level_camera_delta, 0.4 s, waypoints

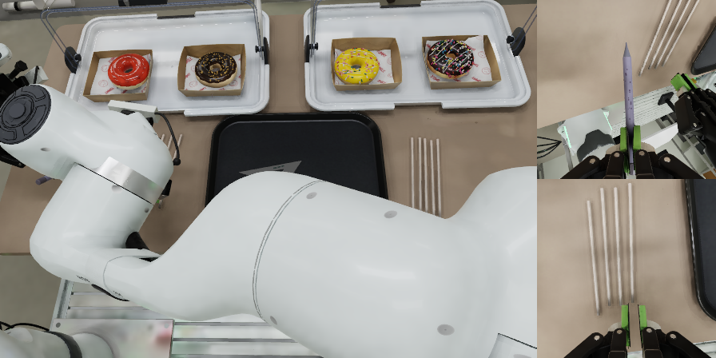R -260 653 289, 3 99 17, 99 0 -16, 14. L -414 587 313, 50 73 -46, 87 -46 20, 9. Camera 712, -6 90 43, 100 7 0

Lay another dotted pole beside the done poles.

R502545507500500500501 L500500500500500500491
